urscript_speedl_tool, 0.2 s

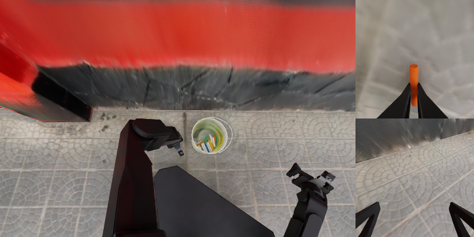R 619 693 -31, 55 53 65, 81 -15 -56, 99. L -7 934 139, 1 100 -1, -87 0 -49, 9. Base. Camera 950, 2 95 31, 100 -2 0

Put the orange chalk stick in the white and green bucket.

speedl(in_tool([0.000, 0.000, 0.000, 0.00, 0.00, 0.00]), a=5) # right
rq_move(2) # right
speedl(in_tool([0.012, -0.005, -0.193, -0.03, -0.02, -0.04]), a=5) # left
rq_move(255) # left
set_base([0.000, 0.000, 0.00])
